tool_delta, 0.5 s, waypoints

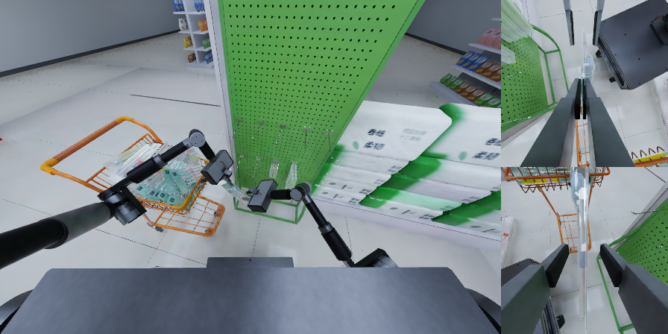R -20 663 357, -67 67 34, 45 0 90, 35. L -102 614 401, 40 89 -20, -44 -1 -90, 2. Base. Camera 1358, 0 77 64, 100 0 0

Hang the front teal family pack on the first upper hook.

R500499510500500500465 L500499500500500500498 B500500500
